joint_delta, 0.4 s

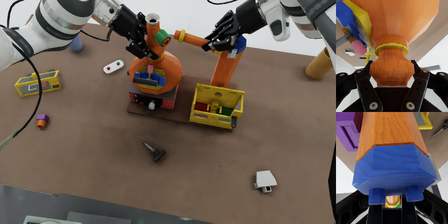R joints 48 22 -37 -81 56 102 95, 616 -26 300, -5 66 -75, -100 1 7, 26. L joints -21 12 6 -100 -51 115 -84, 622 125 241, 4 -71 -71, 100 6 0, 73. Camera 140 4 763, 45 8 -89, 19 -98 1

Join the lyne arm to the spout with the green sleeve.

R499503499503497497501474 L470441497408490635425460
